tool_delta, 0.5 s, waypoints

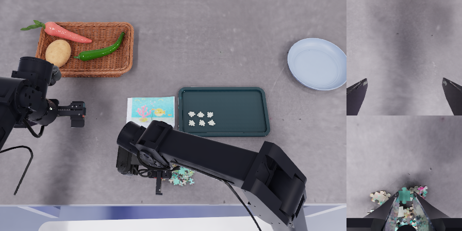R -16 826 229, 5 99 10, 5 -11 99, 16. L -275 709 308, 0 97 24, 100 0 2, 87. Camera 848, 1 91 41, 100 -1 0

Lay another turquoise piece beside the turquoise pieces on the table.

R397546496509501519499 L500500500500500500501
